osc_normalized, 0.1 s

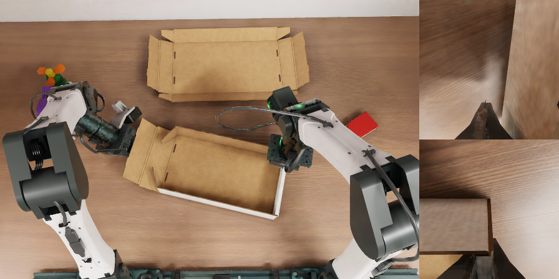R 282 -153 38, -9 -3 -100, -24 -97 5, 9. L 319 228 32, -19 -57 -80, -19 -78 60, 0. Camera 33 30 886, 35 1 -94, -1 -100 -1

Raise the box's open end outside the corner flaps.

[0.000, 0.000, 0.000, 0.000, 0.000, 0.000, 1.00, -0.010, -0.041, 0.027, -0.001, 0.005, -0.002, 1.00]
